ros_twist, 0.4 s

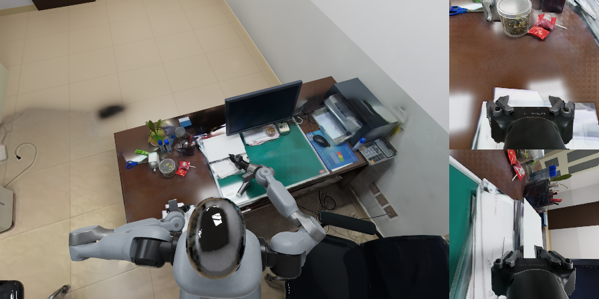R 613 -20 81, 63 66 -40, 40 17 90, 22. L 302 260 23, 53 14 -83, 26 -97 0, 86. Camera -110 -22 1357, 52 2 -86, 5 -100 0

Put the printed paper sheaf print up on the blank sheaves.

right_twist: {linear: {x: -0.081, y: -0.037, z: 0.093}, angular: {x: 0.00, y: 0.00, z: 0.00}}
right_gripper: {position: 0.022}
left_twist: {linear: {x: -0.082, y: -0.021, z: 0.093}, angular: {x: 0.11, y: -0.41, z: -0.01}}
left_gripper: {position: 0.085}
